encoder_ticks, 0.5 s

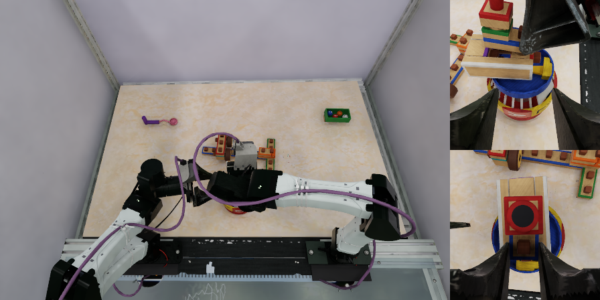R joints 77 92 79 -54 47 63, 182 12 186, 76 10 -65, 8 -100 -6, 31. L joints -22 44 18 14 56 10, 170 89 172, 18 -98 -12, -98 -19 2, 60. Camera -157 25 959, 50 4 -87, 1 -100 -4
2923,3096,2952,1430,2580,2770,31,1792,2550,2248,2206,2690,2164,60

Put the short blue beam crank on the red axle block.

2908,3149,3018,1346,2540,2781,18,1792,2550,2248,2206,2690,2164,60
